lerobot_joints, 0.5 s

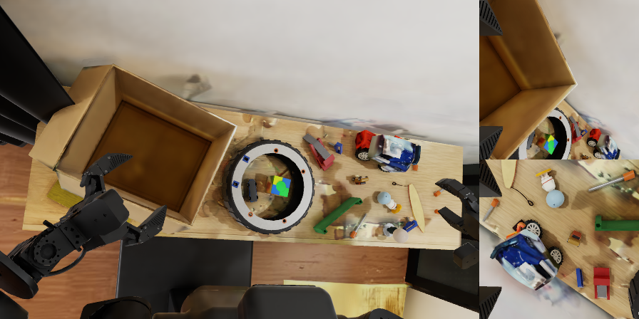R joints -61 -120 66 -86 12 -61 39, 318 -592 229, 48 11 -87, 68 58 45, 108. L joints 58 74 114 -146 115 74 -13, 286 215 340, 51 -53 -67, -77 -63 -9, 108. Camera 277 230 1019, 9 -27 -96, 8 -96 28
{"right_j1.pos": -61.0, "right_j2.pos": -119.7, "right_j3.pos": 66.4, "right_j4.pos": -85.8, "right_j5.pos": 11.8, "right_j6.pos": -60.9, "right_j7.pos": 38.6, "right_grip.pos": 100, "left_j1.pos": 57.5, "left_j2.pos": 73.6, "left_j3.pos": 113.6, "left_j4.pos": -145.6, "left_j5.pos": 115.0, "left_j6.pos": 74.3, "left_j7.pos": -12.7, "left_grip.pos": 100}

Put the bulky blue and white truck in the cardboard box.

{"right_j1.pos": -87.0, "right_j2.pos": -117.4, "right_j3.pos": 84.6, "right_j4.pos": -84.2, "right_j5.pos": 72.5, "right_j6.pos": -62.1, "right_j7.pos": -23.6, "right_grip.pos": 100, "left_j1.pos": 64.7, "left_j2.pos": 93.8, "left_j3.pos": 111.3, "left_j4.pos": -141.5, "left_j5.pos": 100.5, "left_j6.pos": 68.3, "left_j7.pos": -26.0, "left_grip.pos": 100}
